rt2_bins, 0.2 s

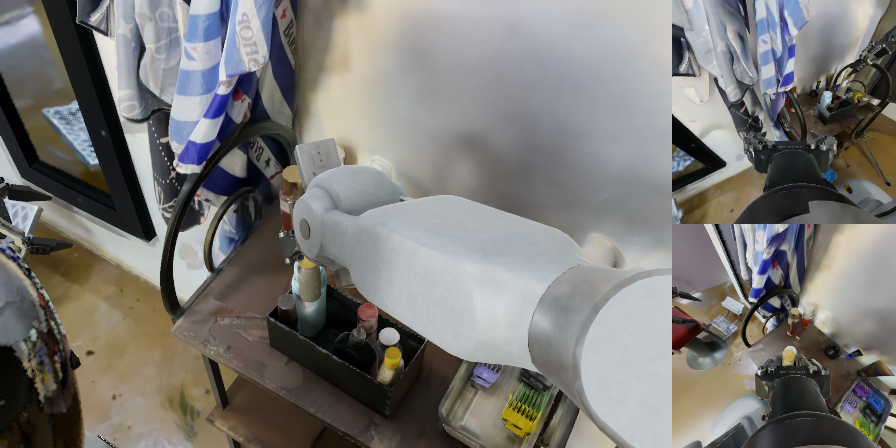R 441 118 272, 35 45 -82, 79 -61 0, 29. L 300 458 233, 75 -31 -59, -39 -92 -3, 102. Camera 17 -229 947, 54 38 -75, 58 -82 0

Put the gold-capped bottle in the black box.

0 128 127 126 128 129 128 218 128 128 128 128 128 128 0
